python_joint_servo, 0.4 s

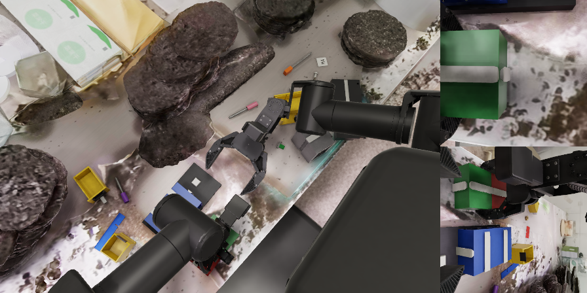R joints -4 -34 31 -79 -6 -18 65, 299 -53 103, -10 89 -44, 99 11 0, 107. L joints -57 23 -107 -102 70 71 23, 213 67 1, 0 0 -100, -100 -10 0, 88. Camera 178 68 946, 22 -23 -95, -72 -69 0
right.servo_j([-0.072, -0.594, 0.545, -1.383, -0.113, -0.318, 1.129])
right.gripper.move(0.107)
left.servo_j([-0.993, 0.394, -1.866, -1.784, 1.223, 1.240, 0.396])
left.gripper.move(0.088)

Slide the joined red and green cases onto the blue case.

right.gripper.move(0.108)
left.servo_j([-1.059, 0.434, -1.774, -1.884, 1.353, 1.350, 0.449])
left.gripper.move(0.047)
